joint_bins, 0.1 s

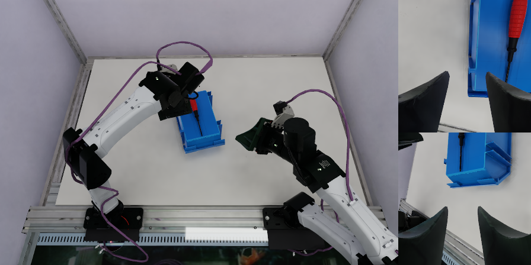R joints 30 38 38 -24 -10 42, 201 -130 224, 70 60 -39, 25 -71 -66, 36. L joints -44 100 101 -72 -29 -53, 308 89 208, 55 15 -82, 25 -97 -1, 44. Camera -177 -11 942, 48 2 -88, 1 -100 -2

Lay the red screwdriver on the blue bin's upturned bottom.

done
